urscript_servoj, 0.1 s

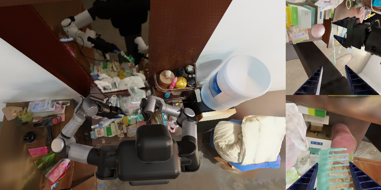R joints -59 -27 52 -101 -65 93 55, 285 11 107, -9 14 -99, -94 -33 4, 60. L joints -29 78 -7 -121 117 81 31, 269 157 297, -5 -61 -79, 28 -77 58, 46. Camera 73 16 1331, 32 -1 -95, -6 -100 -1
servoj([-1.0294, -0.4773, 0.9080, -1.7669, -1.1327, 1.6286, 0.9607]) # right
rq_move(108) # right
servoj([-0.4985, 1.3687, -0.1242, -2.1154, 2.0385, 1.4202, 0.5353]) # left
rq_move(142) # left

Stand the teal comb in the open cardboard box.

servoj([-1.0427, -0.4850, 0.9211, -1.7663, -1.1411, 1.6181, 0.9649]) # right
rq_move(156) # right
servoj([-0.4985, 1.3687, -0.1242, -2.1163, 2.0385, 1.4202, 0.5349]) # left
rq_move(145) # left
